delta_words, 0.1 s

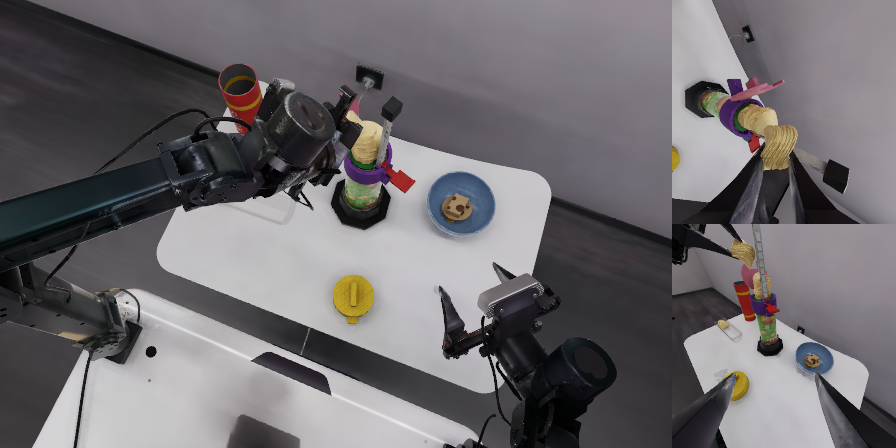R 196 670 122, -37 34 86, 92 0 39, 87. L 21 575 309, 54 62 57, 44 -78 44, 26. Camera 912, 0 95 30, 100 0 0

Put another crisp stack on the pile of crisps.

R right 0 tipaway 0 open 1 L right 7 up 13 away 8 tipaway 2 ccw 3 tipright 3 close 2
